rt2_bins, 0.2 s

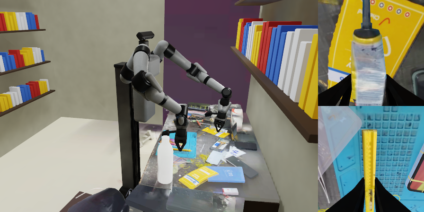R 329 -171 25, -1 -1 -100, -21 98 -1, 12. L 499 172 27, -8 1 -100, 10 100 0, 43. Base. Camera 651 -1326 725, -34 87 -34, 93 37 0

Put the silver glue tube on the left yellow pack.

0 127 128 124 128 128 128 255 128 128 128 128 128 128 255 128 128 128
